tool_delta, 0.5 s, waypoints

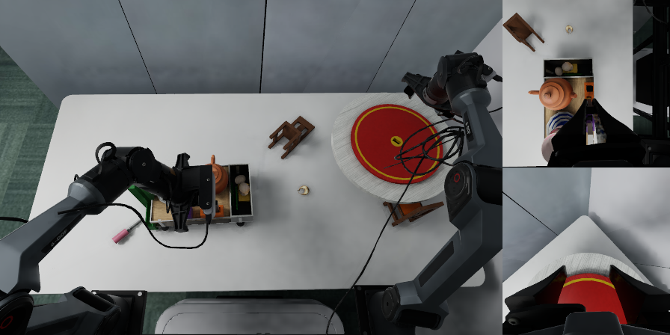R 459 658 484, 28 90 32, 76 -1 -65, 75. L -103 667 221, 41 91 3, 6 0 -100, 10. Camera 837, 1 91 41, 100 -1 0

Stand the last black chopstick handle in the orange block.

R500499500500500500501 L498500510499500500490
